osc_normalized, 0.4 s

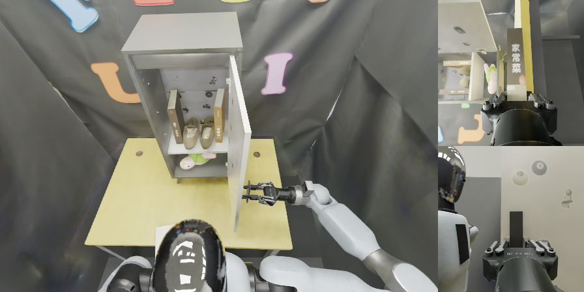R 290 -144 525, 0 99 17, 100 0 0, 30. L 208 197 19, 96 -28 -1, -1 0 -100, 37. Camera -71 -62 1250, 63 2 -78, 0 -100 -2

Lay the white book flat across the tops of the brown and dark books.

[0.000, 0.000, 0.000, 0.000, 0.000, 0.000, 1.00, 0.006, 0.009, 0.210, 0.004, 0.003, -0.002, 1.00]
